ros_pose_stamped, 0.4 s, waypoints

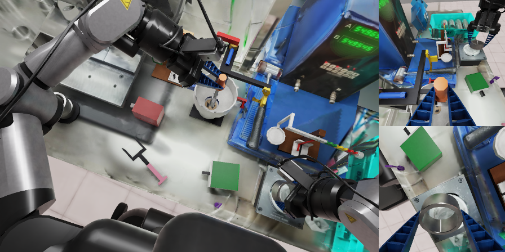R 261 -254 167, 2 17 -99, 90 -43 -5, 68. L 450 28 300, -1 -86 -51, -100 1 0, 18. Camera 159 44 882, 26 3 -96, 33 -94 6
right_pose: {position: {x: 0.2613, y: -0.2537, z: 0.1665}, orientation: {x: -0.843, y: -0.531, z: -0.054, w: 0.064}}
right_gripper: {position: 0.0680}
left_pose: {position: {x: 0.4502, y: 0.0279, z: 0.3001}, orientation: {x: 0.612, y: -0.617, z: 0.347, w: 0.354}}
left_gripper: {position: 0.0179}

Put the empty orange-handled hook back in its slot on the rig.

right_pose: {position: {x: 0.2644, y: -0.2728, z: 0.1682}, orientation: {x: -0.845, y: -0.534, z: 0.000, w: 0.013}}
right_gripper: {position: 0.0501}
left_pose: {position: {x: 0.4499, y: 0.0277, z: 0.2996}, orientation: {x: 0.612, y: -0.617, z: 0.347, w: 0.354}}
left_gripper: {position: 0.0000}
